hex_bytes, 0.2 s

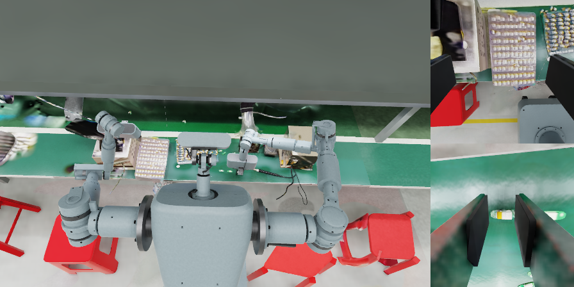R 165 1331 621, 0 100 0, -99 0 10, 24. L -390 1021 652, 1 95 32, 100 1 -5, 88. Camera 1359, 2 85 52, 100 -2 0

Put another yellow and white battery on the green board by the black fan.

76E8BE7877FD801798BC1800800800800800800010
